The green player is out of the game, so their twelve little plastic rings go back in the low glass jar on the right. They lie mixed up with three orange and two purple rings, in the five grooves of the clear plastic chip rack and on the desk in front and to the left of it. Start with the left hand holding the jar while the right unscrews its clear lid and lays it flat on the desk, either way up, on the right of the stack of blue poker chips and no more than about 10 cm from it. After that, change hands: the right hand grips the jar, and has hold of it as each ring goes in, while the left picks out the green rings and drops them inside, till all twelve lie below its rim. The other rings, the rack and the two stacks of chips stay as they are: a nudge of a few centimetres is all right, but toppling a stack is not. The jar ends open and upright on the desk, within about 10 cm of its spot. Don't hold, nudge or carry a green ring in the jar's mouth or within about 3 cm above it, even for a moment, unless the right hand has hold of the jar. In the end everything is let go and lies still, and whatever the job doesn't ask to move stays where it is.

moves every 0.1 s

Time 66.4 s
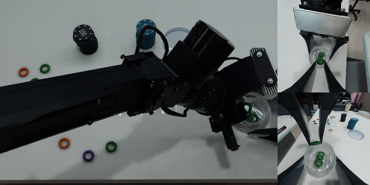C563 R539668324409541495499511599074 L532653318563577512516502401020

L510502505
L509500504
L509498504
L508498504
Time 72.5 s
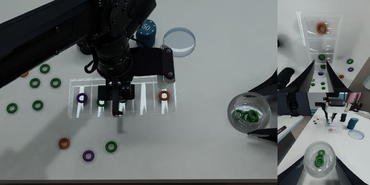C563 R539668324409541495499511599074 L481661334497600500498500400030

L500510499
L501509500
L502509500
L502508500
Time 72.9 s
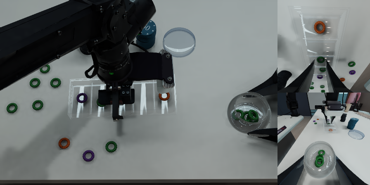C563 R539668324409541495499511599074 L480665333497600500498500400030

L501508500
L501507500
L502505501
L502503501
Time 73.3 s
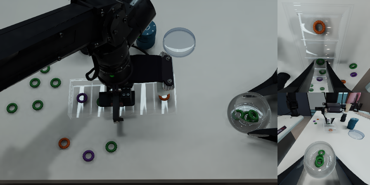C563 R539668324409541495499511599074 L480666333497600500498500400030

L501502500500500501470
L501502500500500501470
L501502500500500500481
L501502500500500500481
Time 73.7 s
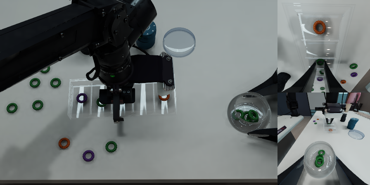C563 R539668324409541495499511599074 L480666333497600500498500400020

L501502500500500500481
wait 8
L501489500
L501478500
L507467498499500497490
L512462496500499493490
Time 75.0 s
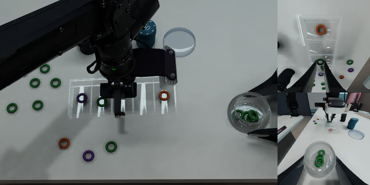C563 R539668324409541495499511599074 L482660334498600500498500400020

L524469492500499488490
L534479490500499484490
L540487489499500481490
L541488491500499479490
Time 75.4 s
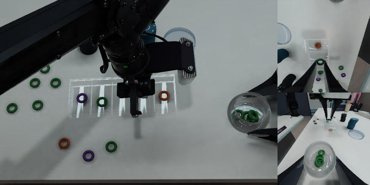C563 R539668324409541495499511599074 L493655330516599499498499400020

L541488492501499478490
L542487492501499477490
L543486492501499476490
L543486493501499476490
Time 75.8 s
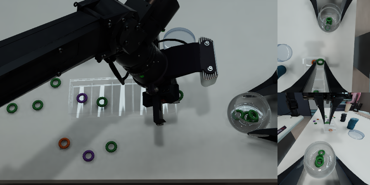C563 R539668324409541495499511599074 L505654327538593499499500400020

L543485493501499477490
L543484493501500478490
L543484493501500481490
L543484494501500484490
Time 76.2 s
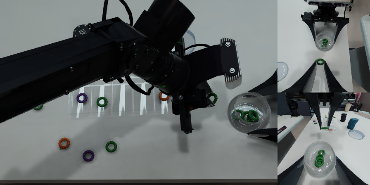C563 R539668324409541495499511599074 L521652324560580500499501400020

L540487494501500489490
L533493494500499494490
L527493496500499497490
L515493501
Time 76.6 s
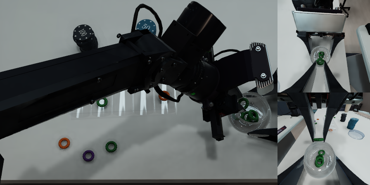C563 R539668324409541495499511599074 L532652320564576499499500400020

L509498503
L507502503
L509503502
L509500501
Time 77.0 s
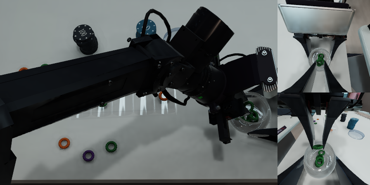C563 R539668324409541495499511599074 L534655320564577499499500400020

L508499502
L507498503
L507498503
L506496503
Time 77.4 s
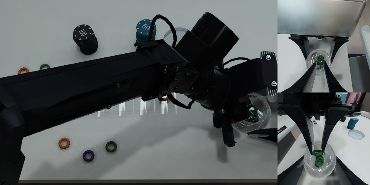C563 R539668324409541495499511599074 L536657320564577499499500400020

L504496503502499498514
L503497503502499498507
L502496503501500498505
L501497501
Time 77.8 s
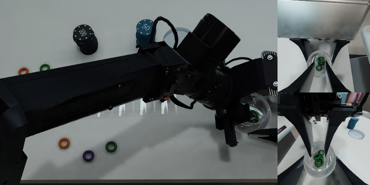C563 R539669324409541495499511599074 L537657320565576501500501400027

L501496501
L501496501
L500496501
L500495501
